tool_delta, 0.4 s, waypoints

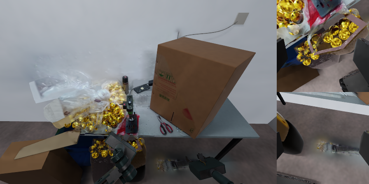R 347 799 314, -16 68 72, 98 1 21, 80. L -93 660 350, -7 79 61, 82 40 -41, 68. Base. Camera 891, 0 64 77, 100 0 0

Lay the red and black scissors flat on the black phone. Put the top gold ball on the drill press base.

R500500501500500500500 L499501500500500500498 B517510502
